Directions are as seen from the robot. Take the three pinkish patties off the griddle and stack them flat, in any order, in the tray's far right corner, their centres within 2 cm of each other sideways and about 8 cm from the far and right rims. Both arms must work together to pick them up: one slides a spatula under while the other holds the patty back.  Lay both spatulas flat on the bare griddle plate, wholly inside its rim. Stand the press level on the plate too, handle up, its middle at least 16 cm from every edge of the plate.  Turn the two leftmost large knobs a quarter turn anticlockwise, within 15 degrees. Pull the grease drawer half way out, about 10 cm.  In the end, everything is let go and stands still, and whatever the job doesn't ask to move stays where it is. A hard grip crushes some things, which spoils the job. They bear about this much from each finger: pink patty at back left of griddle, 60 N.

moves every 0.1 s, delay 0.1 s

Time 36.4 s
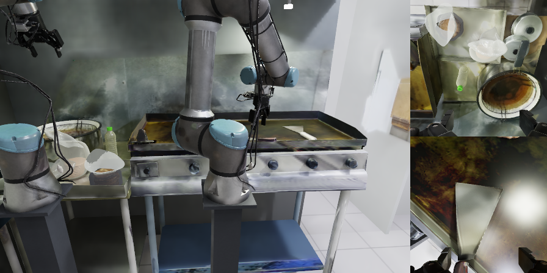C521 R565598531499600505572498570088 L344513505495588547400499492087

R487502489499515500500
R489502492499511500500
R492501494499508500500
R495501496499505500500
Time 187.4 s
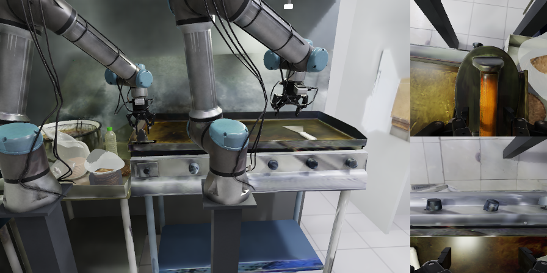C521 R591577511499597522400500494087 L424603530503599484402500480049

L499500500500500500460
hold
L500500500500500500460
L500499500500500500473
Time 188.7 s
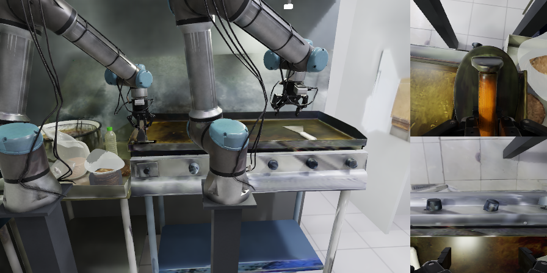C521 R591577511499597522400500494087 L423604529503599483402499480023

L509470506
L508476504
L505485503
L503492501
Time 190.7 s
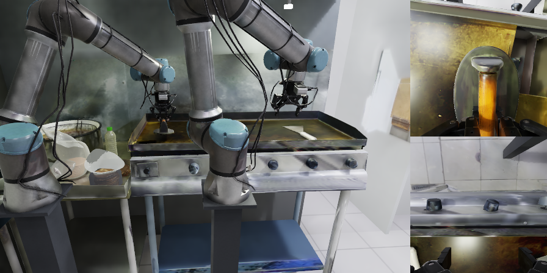C521 R591577511499597522400500494087 L451600559498600504402499481023

L565515554514499502490
L542510533509500501490
L525507520506500500490
L513505510503500500490
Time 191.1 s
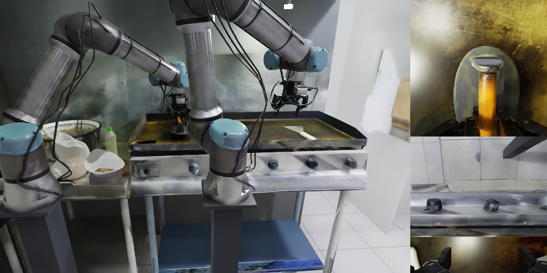C521 R591577511499597522400500494087 L465602571497599514402500480023

L506503505
L503502503
L501502501
hold
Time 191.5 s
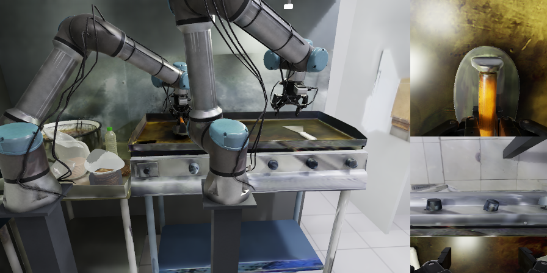C521 R591577511499597522400500494087 L468603573497599516402500480023

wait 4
L500501500
L500502500
L500503500
L500504500
L500504500
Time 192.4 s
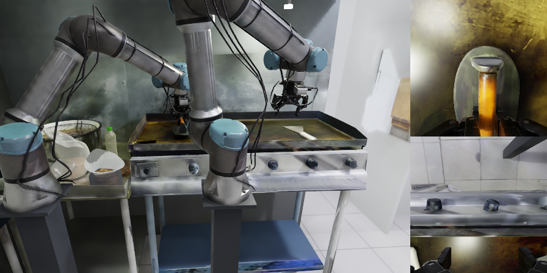C521 R591577511499597522400500494087 L468604573497599516402500480023

L500504500
L500504500
L500504500
L500504500
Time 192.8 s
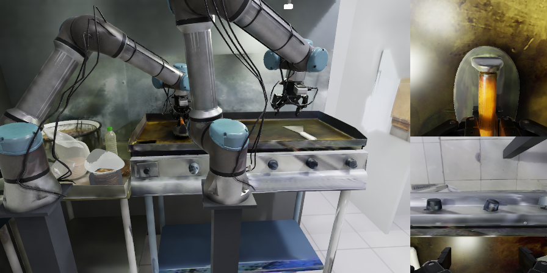C521 R591577511499597522400500494087 L468605573497599516402500480023

L500504500
L500504500
L500503500
L500503500
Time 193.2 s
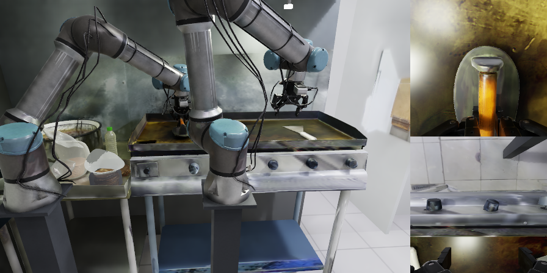C521 R591577511499597522400500494087 L468605573497599516402500480023

L499504500
L499504499
L499504499
L500504500
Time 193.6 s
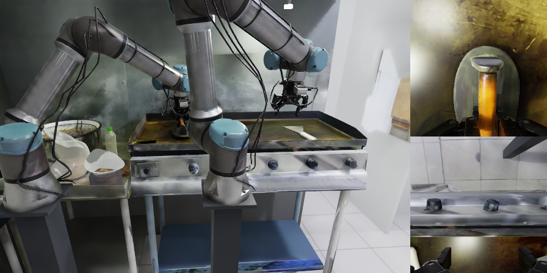C521 R591577511499597522400500494087 L468606573497599517402500480023

L500504500
L500504500
L499505499
L500500500
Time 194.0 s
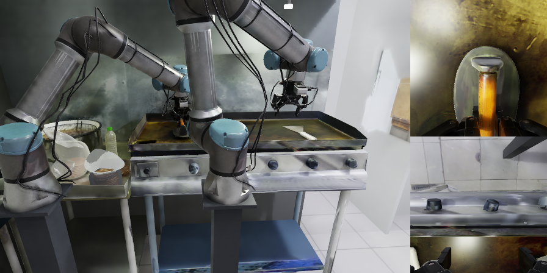C521 R591577511499597522400500494087 L468606573497599517402501480023

hold
L499499500
hold
L500499500500500500539
L500499500500500500539
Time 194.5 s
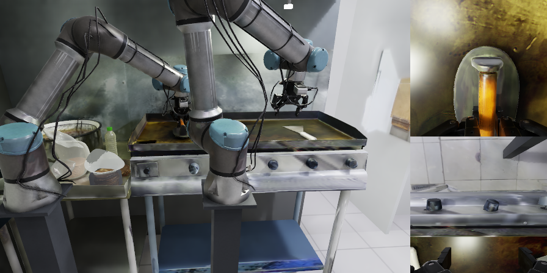C521 R591577511499597522400500494087 L468606573497599517402500480023

L500499500500500500539
L500499500500500500539
L500499500500500500537
L500500500500500500521
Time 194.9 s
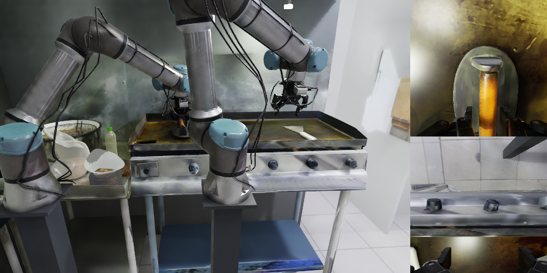C521 R591577511499597522400500494087 L468606573497599517402500480048

L500500500500500500506
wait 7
L500476500
L500452500
L493440482508500497500
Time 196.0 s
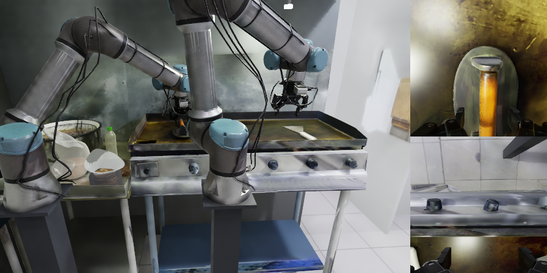C521 R591577511499597522400500494087 L468604573497599517402500480062

L487437463516500494500
L481440446523500491500
L477444434528500490500
L480459446522500491500
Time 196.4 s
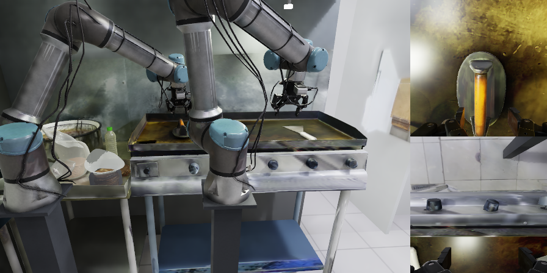C521 R591577511499597522400500494087 L465588564502595530402508481062

L479460443523500491500
L477460441524500491500
L476456435527500490500
L474452429529500489500
